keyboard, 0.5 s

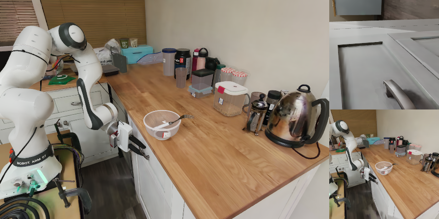R -121 638 713, 80 29 -53, -18 95 26, 58. Camera 484, 0 48 88, 100 0 0

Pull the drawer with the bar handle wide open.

> a1 s1
